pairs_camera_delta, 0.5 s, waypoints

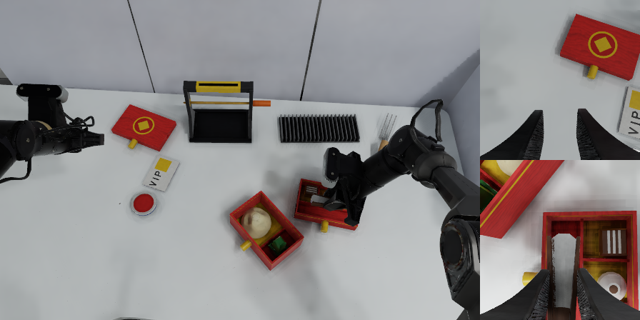R 189 86 823, -45 47 76, 20 -78 60, 21. L -327 -48 773, 2 -9 100, 100 5 -2, 24. Camera 827, 0 -50 -87

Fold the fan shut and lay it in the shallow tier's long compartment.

R: position x=-2 y=+14 z=+22 rotation rx=-0.1 ry=-1.1 rz=+0.6 grip=-21 | L: position x=+0 y=+0 z=+0 rotation rx=+0.1 ry=+0.0 rz=+0.0 grip=-1
